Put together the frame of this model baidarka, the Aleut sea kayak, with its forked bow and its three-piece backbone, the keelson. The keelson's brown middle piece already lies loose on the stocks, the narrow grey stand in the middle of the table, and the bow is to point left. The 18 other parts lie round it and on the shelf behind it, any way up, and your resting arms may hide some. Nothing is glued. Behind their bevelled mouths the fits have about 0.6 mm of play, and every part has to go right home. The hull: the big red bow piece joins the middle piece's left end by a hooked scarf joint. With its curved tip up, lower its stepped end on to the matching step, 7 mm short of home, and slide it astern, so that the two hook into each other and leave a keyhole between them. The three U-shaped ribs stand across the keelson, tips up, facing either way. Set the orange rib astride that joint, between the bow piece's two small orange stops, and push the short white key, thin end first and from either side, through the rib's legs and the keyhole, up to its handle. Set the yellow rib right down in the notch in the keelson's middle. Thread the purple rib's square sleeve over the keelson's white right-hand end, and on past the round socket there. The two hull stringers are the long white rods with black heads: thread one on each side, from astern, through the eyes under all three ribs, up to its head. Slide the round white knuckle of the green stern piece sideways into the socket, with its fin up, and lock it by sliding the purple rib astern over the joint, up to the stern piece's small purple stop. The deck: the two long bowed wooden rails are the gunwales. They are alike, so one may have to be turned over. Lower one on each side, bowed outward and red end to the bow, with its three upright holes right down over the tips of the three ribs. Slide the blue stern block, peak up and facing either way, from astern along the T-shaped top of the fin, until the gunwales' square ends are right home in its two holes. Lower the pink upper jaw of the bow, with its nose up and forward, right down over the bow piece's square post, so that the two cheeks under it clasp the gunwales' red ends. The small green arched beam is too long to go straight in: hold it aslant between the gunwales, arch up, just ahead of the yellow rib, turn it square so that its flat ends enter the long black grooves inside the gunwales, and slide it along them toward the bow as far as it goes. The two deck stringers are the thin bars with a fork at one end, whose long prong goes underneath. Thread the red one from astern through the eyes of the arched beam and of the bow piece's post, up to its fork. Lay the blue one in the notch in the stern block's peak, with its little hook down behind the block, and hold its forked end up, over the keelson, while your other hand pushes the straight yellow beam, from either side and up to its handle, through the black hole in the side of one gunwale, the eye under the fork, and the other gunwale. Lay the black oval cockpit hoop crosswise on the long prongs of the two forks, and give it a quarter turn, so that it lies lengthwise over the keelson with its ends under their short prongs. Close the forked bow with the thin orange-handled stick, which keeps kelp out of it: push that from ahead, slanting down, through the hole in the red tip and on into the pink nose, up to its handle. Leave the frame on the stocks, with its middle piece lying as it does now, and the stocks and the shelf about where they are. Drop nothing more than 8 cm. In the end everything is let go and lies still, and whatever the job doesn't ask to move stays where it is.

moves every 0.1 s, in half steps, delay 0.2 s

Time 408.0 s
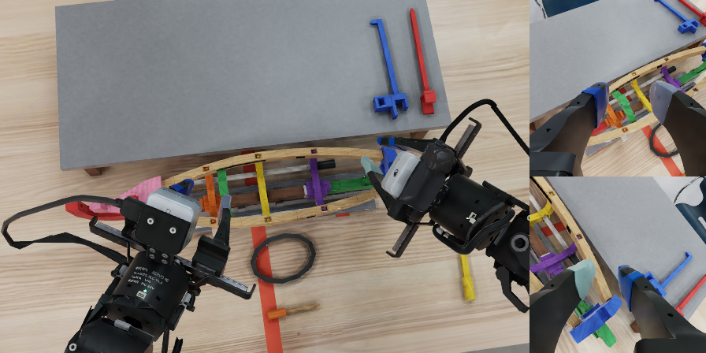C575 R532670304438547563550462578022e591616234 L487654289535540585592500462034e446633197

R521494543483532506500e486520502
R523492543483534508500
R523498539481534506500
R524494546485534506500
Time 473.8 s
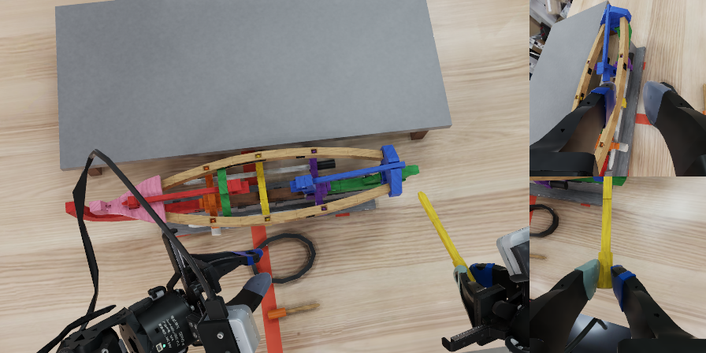C575 R554672270464576554591516538011e602588229 L502666271577537553528555421022e426620214

R430484541499482510490 L517498520522506513500
R434486544501484510490 L516498518523508511500e516518504
R437488546501486510490 L516498518523508511500e516518504
R436492542499484510490 L514500520521506511500
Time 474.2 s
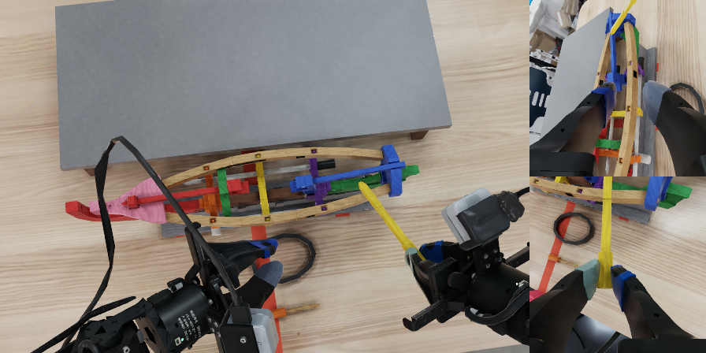C575 R540670274452576543584524549011e600598226 L505666274576536554517569429022e428623217

R439492538499484508490e466572516 L516502516519506511500
R464492530501492504490e476544511 L508500513511504508500
R487494521 L512498518519506511500
R504496513 L519498523528510516500
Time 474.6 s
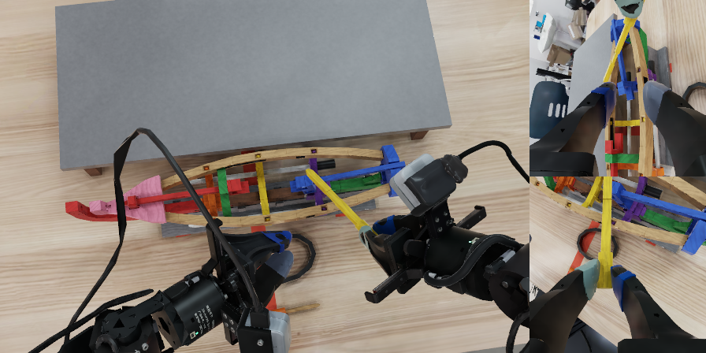C575 R528669280443575534576531558011e595611227 L508666277577534554508578438022e431625218

R503496508 L525498525532510516500
R503496508 L521498525528508514500e523518511
R503496508 L514500518519506511500e518516502
R503496508 L510500515511502506500
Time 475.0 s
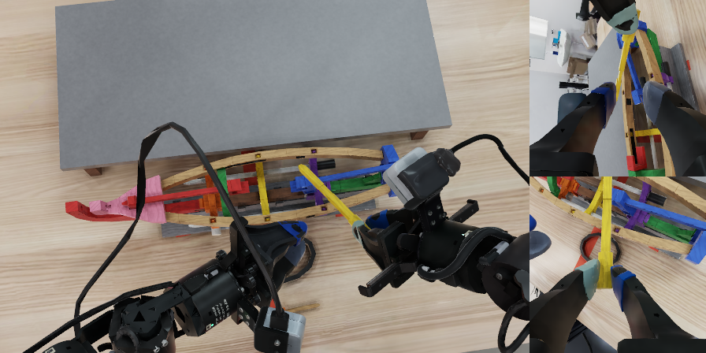C575 R527669281443575534575531558011e594613228 L512666280577532554496589454022e433627221

R501498506 L511506511507502505500
R501498504 L513504512507502505500
L510502513507502505500
L510500513508502503500
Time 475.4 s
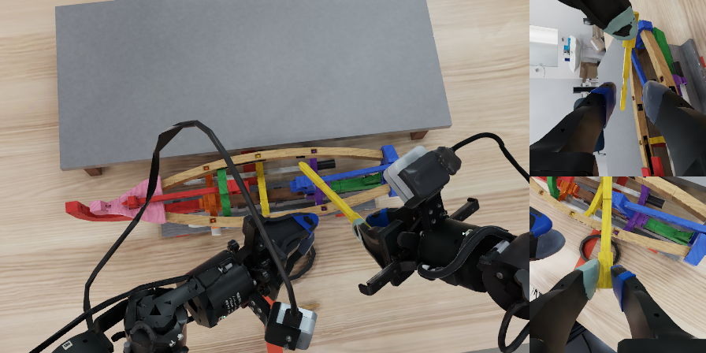C575 R527669281443574535576531558011e594613228 L515667282577531555490592462022e436630222

L508500513508502503500
L505500509
L501496508
L499498506
